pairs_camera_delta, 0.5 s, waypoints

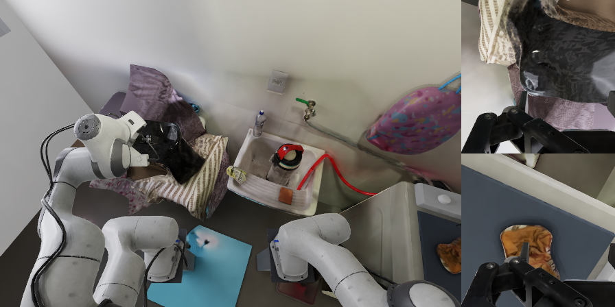R 857 312 757, -3 49 87, -6 -87 49, 88. L -360 -48 862, 0 6 100, -100 0 0, 87. Camera 1106, 3 -51 -86

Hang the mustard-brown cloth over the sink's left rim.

R: position x=+76 y=+30 z=+3 rotation rx=-1.7 ry=-0.6 rz=-2.1 grip=-1
